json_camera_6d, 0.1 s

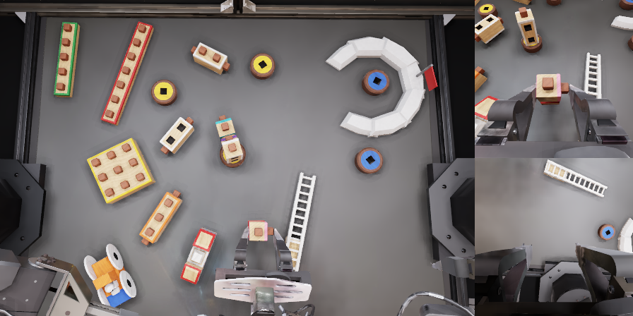R 254 161 434, -21 9 97, -10 -99 7, 50. L 42 135 620, 1 -60 80, 100 3 1, 40. Camera 712, 0 -14 -99
{"right": {"position": [0.254, 0.161, 0.434], "rotation": [-0.974, 0.080, -0.213, -0.096, -0.993, 0.068], "gripper": 0.050}, "left": {"position": [0.042, 0.135, 0.620], "rotation": [0.036, -0.800, -0.598, 0.999, 0.035, 0.013], "gripper": 0.040}}

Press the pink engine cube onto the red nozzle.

{"right": {"position": [0.254, 0.161, 0.434], "rotation": [-0.974, 0.078, -0.214, -0.094, -0.993, 0.068], "gripper": 0.050}, "left": {"position": [0.042, 0.135, 0.626], "rotation": [0.047, -0.796, -0.604, 0.999, 0.037, 0.028], "gripper": 0.000}}
